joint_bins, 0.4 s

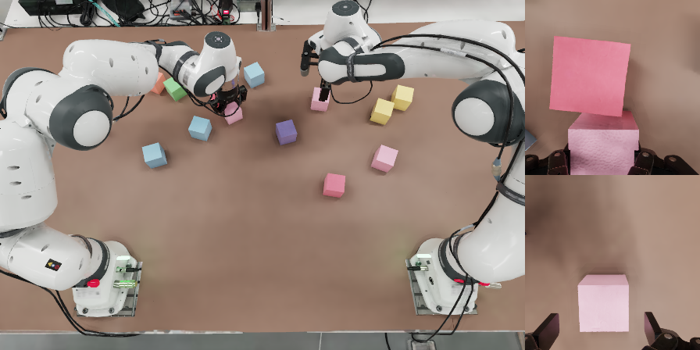R joints 18 36 13 -96 -10 131 -45, 596 -197 88, -1 0 -100, 99 -17 -1, 86. L joints -24 40 -13 -99 13 137 -73, 547 142 35, 0 0 -100, 49 -87 0, 54. Camera -93 18 1039, 35 1 -94, -1 -100 -1

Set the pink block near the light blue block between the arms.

128 128 128 128 128 128 128 255 128 108 124 106 126 130 130 39
